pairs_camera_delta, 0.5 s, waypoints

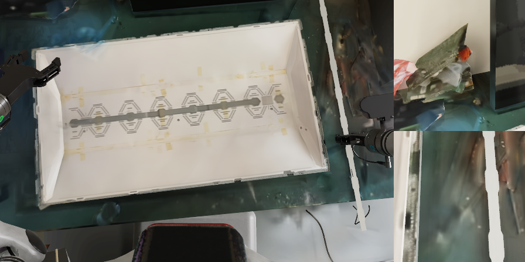R 403 17 895, -2 -4 100, 99 -10 2, 36. L -329 -148 697, 22 -67 71, 97 24 -6, 66. Camera 897, 0 -17 -98

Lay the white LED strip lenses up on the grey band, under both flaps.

R: position x=+0 y=+0 z=+3 rotation rx=-0.4 ry=-0.1 rz=+0.0 grip=-12
